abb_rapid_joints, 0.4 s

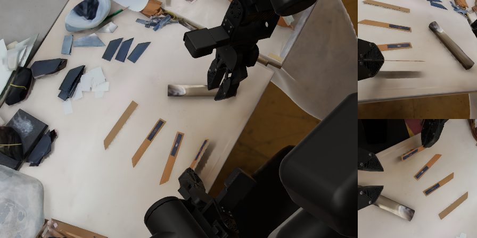R joints -88 -46 106 -114 -75 51 21, 332 -56 103, -18 43 -89, 94 -18 -28, 26. L joints -48 55 -105 -144 58 60 61, 227 102 38, 57 -24 -79, -81 -33 -48, 2. Camera 147 192 1205, 16 -13 -98, -62 -79 0
T_ROB_R: MoveAbsJ [-88.2,-46.3,105.7,-113.9,-75.2,50.5,20.5], vmax, fine, tool0;
T_ROB_R: g_MoveTo 26.2;
T_ROB_L: MoveAbsJ [-47.7,55.0,-104.6,-143.9,58.4,59.6,61.3], vmax, fine, tool0;
T_ROB_L: g_MoveTo 1.6;

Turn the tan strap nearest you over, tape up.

T_ROB_R: MoveAbsJ [-87.8,-43.2,105.7,-101.8,-76.5,49.8,33.0], vmax, fine, tool0;
T_ROB_R: g_MoveTo 26.6;
T_ROB_L: MoveAbsJ [-44.9,53.2,-105.8,-143.1,57.0,60.8,66.4], vmax, fine, tool0;
T_ROB_L: g_MoveTo 0.0;
